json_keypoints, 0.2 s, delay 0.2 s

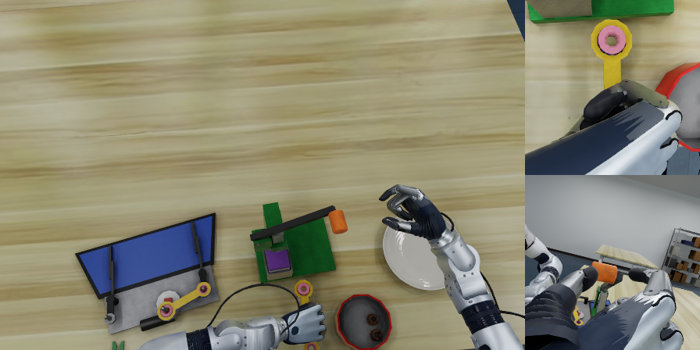R 320 -160 343, -8 97 23, 97 2 25, 27, tips 12 74 136, 13 114 135, -1 78 86, -15 79 84, -29 84 78. L 176 -36 56, 24 -9 -97, 3 -99 10, 15, tips -4 85 130, -7 113 131, 4 82 83, 18 84 81, 32 88 73. Camera 71 45 1030, 43 0 -90, -5 -100 -2
{"right": {"points": [330.0, -275.9, 315.5, 297.2, -160.2, 337.5, 343.1, -159.1, 349.3], "thumb": [12.3, 74.5, 135.8], "index": [13.1, 114.4, 134.6], "middle": [-0.6, 77.9, 85.7], "ring": [-15.0, 79.4, 84.0], "little": [-29.4, 83.9, 77.8]}, "left": {"points": [147.0, -25.1, 172.4, 176.3, -53.7, 58.2, 175.2, -18.5, 54.6], "thumb": [-3.9, 84.6, 130.3], "index": [-6.8, 113.3, 130.7], "middle": [3.8, 81.7, 83.3], "ring": [18.0, 83.7, 80.8], "little": [31.9, 88.1, 73.4]}}

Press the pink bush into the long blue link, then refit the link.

{"right": {"points": [331.0, -213.3, 377.4, 285.6, -102.1, 402.0, 334.2, -95.1, 409.5], "index": [12.9, 113.8, 134.4]}, "left": {"points": [149.0, -0.5, 236.8, 182.5, -27.1, 124.3, 181.9, -7.4, 121.2], "index": [-6.7, 113.0, 130.6]}}
